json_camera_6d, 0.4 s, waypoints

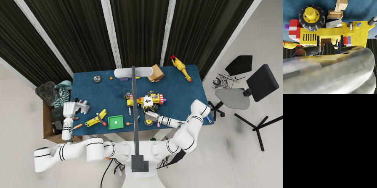R 60 111 1303, -12 -48 87, -99 8 -9, 49, tips -8 84 131, -19 126 151, -18 82 83, -33 77 73, -53 77 67. L -452 79 1213, 31 -20 93, -17 -97 -15, 45, tips -3 86 143, 13 126 161, 19 77 104, 39 77 99, 54 76 80. Camera 1356, 0 -45 -89
{"right": {"position": [0.060, 0.111, 1.303], "rotation": [0.021, 0.873, 0.487, -0.993, 0.076, -0.094], "gripper": 0.049, "thumb": [-0.008, 0.084, 0.131], "index": [-0.019, 0.126, 0.151], "middle": [-0.018, 0.082, 0.083], "ring": [-0.033, 0.077, 0.073], "little": [-0.053, 0.077, 0.067]}, "left": {"position": [-0.452, 0.079, 1.213], "rotation": [-0.935, 0.114, 0.335, -0.172, -0.974, -0.149], "gripper": 0.045, "thumb": [-0.003, 0.086, 0.143], "index": [0.013, 0.126, 0.161], "middle": [0.019, 0.077, 0.104], "ring": [0.039, 0.077, 0.099], "little": [0.054, 0.076, 0.080]}}

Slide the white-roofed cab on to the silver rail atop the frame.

{"right": {"position": [0.059, 0.128, 1.330], "rotation": [0.021, 0.873, 0.488, -0.992, 0.079, -0.098], "gripper": 0.007, "thumb": [-0.005, 0.093, 0.117], "index": [-0.020, 0.109, 0.146], "middle": [-0.018, 0.082, 0.083], "ring": [-0.033, 0.077, 0.073], "little": [-0.053, 0.077, 0.067]}, "left": {"position": [-0.452, 0.079, 1.213], "rotation": [-0.935, 0.114, 0.335, -0.172, -0.974, -0.148], "gripper": 0.050, "thumb": [-0.004, 0.087, 0.143], "index": [0.013, 0.126, 0.161], "middle": [0.019, 0.077, 0.104], "ring": [0.039, 0.077, 0.099], "little": [0.054, 0.076, 0.080]}}
